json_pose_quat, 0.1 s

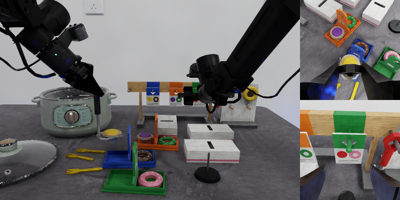R 522 -171 118, 91 -1 -40, -1 -100 0, 61. L 291 128 196, 38 -58 -72, -83 -56 0, 30. Camera -224 -15 309, 97 3 -25, 3 -100 0
{"right": {"position": [0.522, -0.171, 0.118], "rotation": [0.005, 0.838, -0.005, 0.545], "gripper": 0.061}, "left": {"position": [0.291, 0.128, 0.196], "rotation": [0.178, 0.818, -0.437, 0.329], "gripper": 0.030}}

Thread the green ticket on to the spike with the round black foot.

{"right": {"position": [0.538, -0.171, 0.111], "rotation": [0.003, 0.840, -0.002, 0.543], "gripper": 0.062}, "left": {"position": [0.295, 0.125, 0.183], "rotation": [0.172, 0.819, -0.436, 0.331], "gripper": 0.000}}
